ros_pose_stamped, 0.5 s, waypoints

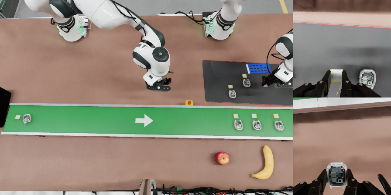R 435 80 79, -3 2 -100, -7 -100 -1, 41. L 427 730 73, 1 2 -100, 1 -100 -2, 24. Camera 859 22 1055, -33 -1 -94, 0 100 -2
right_pose: {position: {x: 0.4351, y: 0.0798, z: 0.0792}, orientation: {x: -0.999, y: 0.033, z: 0.013, w: 0.007}}
right_gripper: {position: 0.0412}
left_pose: {position: {x: 0.4267, y: 0.7297, z: 0.0733}, orientation: {x: -1.000, y: -0.006, z: -0.004, w: 0.011}}
left_gripper: {position: 0.0243}

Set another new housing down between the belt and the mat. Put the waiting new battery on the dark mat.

right_pose: {position: {x: 0.4317, y: 0.1130, z: 0.0368}, orientation: {x: -1.000, y: -0.008, z: 0.000, w: 0.000}}
right_gripper: {position: 0.0016}
left_pose: {position: {x: 0.4307, y: 0.7679, z: 0.0371}, orientation: {x: -1.000, y: -0.004, z: -0.001, w: 0.000}}
left_gripper: {position: 0.0000}
